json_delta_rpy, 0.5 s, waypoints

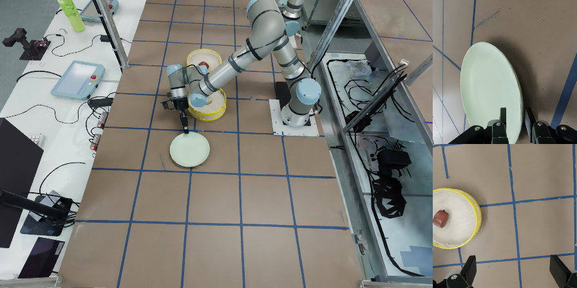R 496 -223 339, 0 0 -100, -9 -100 0, 89. L 592 508 42, -18 71 -68, 18 -66 -73, 27. Camera 469 1130 1012, -3 -49 -87, -100 -2 5

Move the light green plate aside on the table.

{"left": {"position": {"x": -3.8, "y": 14.1, "z": -13.5}, "rotation": {"roll": 0.1, "pitch": 0.0, "yaw": 0.1}, "grip": 0.29}}
